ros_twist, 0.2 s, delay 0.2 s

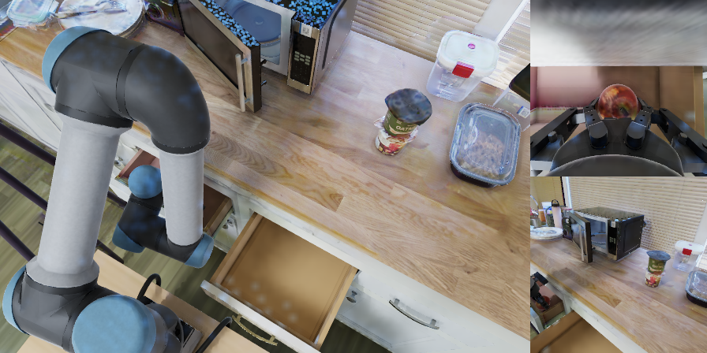R 345 180 -148, 27 0 -96, 0 -100 0, 67. Camera 81 -239 879, 39 23 -89, 51 -86 0

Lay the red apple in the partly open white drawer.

twist: {linear: {x: 0.004, y: -0.001, z: -0.010}, angular: {x: 0.00, y: 0.00, z: 0.00}}
gripper: {position: 0.027}
